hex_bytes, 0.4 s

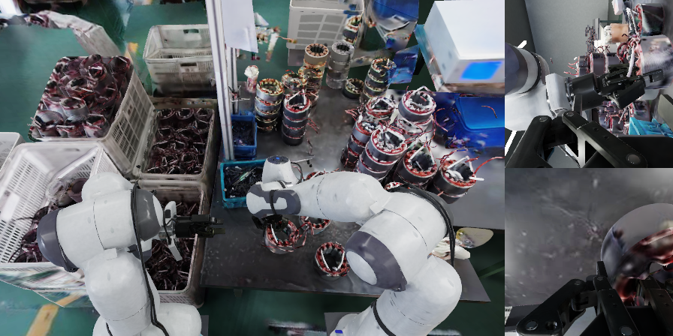R 53 1071 441, -7 94 -33, 98 1 -20, 26. L -106 973 427, 100 0 2, 0 100 0, 80. Camera 1163, -1 82 57, 100 1 0

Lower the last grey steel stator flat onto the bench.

801802801800800800FF0800800800800800800176
